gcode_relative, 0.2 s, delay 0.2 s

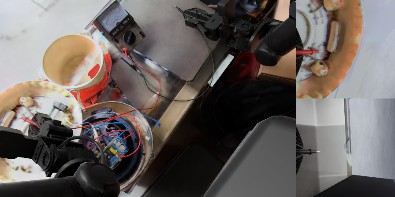R 477 -481 48, 91 0 -41, 0 -100 0, 8. L 487 136 231, 73 10 -67, 36 -89 26, 8. Camera 183 38 907, 19 -21 -96, -73 -68 0

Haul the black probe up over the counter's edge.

T1 G91 G1 X1.7 Y-2.8 Z-5.9 A0.0 B0.0 C0.0 S0.0
T2 G91 G1 X0.3 Y-0.3 Z-8.1 A0.1 B-0.3 C-0.5 S0.0
